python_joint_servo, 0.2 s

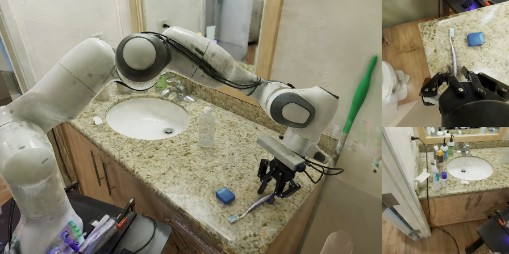R joints -29 56 -43 -75 23 95 -34, 298 -544 15, -36 28 -89, 62 78 0, 42. Camera -312 -538 650, 77 30 -56, 36 -93 0
arm.servo_j([-0.503, 0.975, -0.749, -1.314, 0.406, 1.654, -0.598])
arm.gripper.move(0.042)

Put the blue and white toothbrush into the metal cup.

arm.gripper.move(0.003)
